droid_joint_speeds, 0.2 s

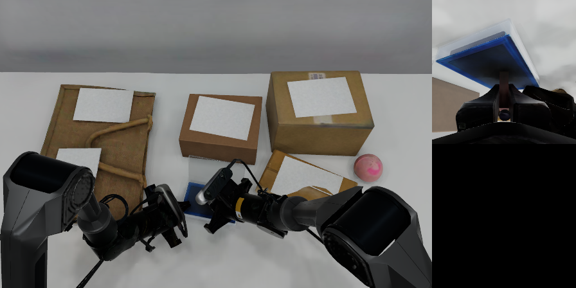R joints 36 130 -57 -26 -23 16, 338 40 45, 42 57 -70, -80 60 0, 10. L joints -18 134 -34 28 -58 28, 329 104 29, 56 -59 -57, 82 45 34, 0. Camera 1 7 868, 51 3 -86, 2 -100 -2

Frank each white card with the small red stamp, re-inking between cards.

[0.00, -0.01, 0.00, -0.01, -0.01, 0.01, 0.62, 0.00, 0.00, 0.00, 0.00, 0.00, 0.00, 1.00]
